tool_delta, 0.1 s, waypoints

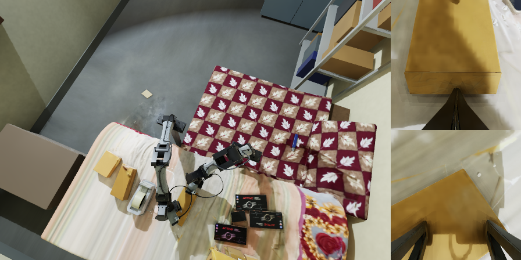R -125 1280 -186, 35 79 -50, -84 4 -54, 71. L -27 1292 -30, -34 75 -56, -88 -4 47, 0. Camera 1331, 0 96 29, 100 0 0

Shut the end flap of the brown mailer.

R486496507501496502501 L507496518503499501500
